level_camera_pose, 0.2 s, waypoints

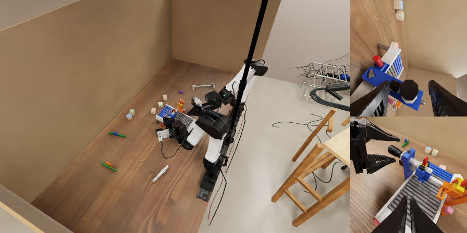R 87 887 886, -90 44 -2, -9 -14 99, 5. L -57 905 830, -49 21 85, -20 -97 12, 53. Camera 1046, 0 72 70, 100 0 0
R522722472410544498491486599005 L486726457451521585480403512053

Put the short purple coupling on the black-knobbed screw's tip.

L486726457451520585480403512053
